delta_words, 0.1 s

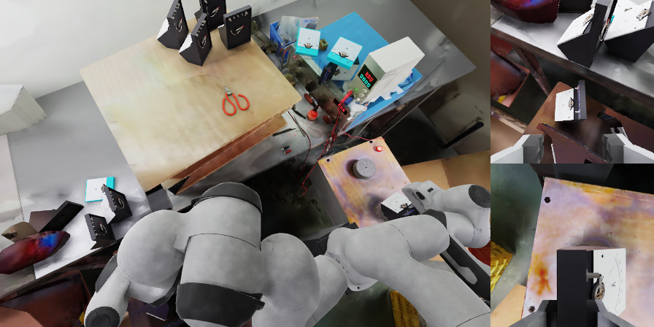R 658 967 148, -1 100 1, -52 -1 85, 15. L -411 888 -77, -34 91 25, 58 0 82, 46. Camera 1014, 0 94 33, 100 0 0

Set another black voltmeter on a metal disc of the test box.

R right 3 down 1 near 2 tipaway 0 close 15 L right 0 open 1
